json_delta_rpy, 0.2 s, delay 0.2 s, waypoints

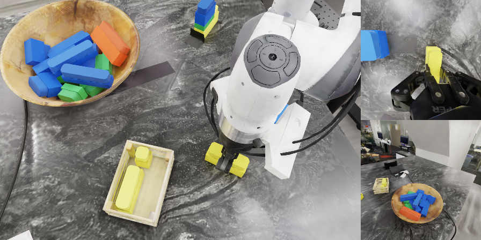R 428 335 50, 0 0 -100, 82 58 0, 27. Camera 631 489 685, -21 -40 -89, -89 46 0

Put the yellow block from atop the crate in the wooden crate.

{"arm": {"position": {"x": 11.2, "y": -0.1, "z": 55.0}, "rotation": {"roll": -0.5, "pitch": 0.1, "yaw": 10.4}, "grip": 0.00}}
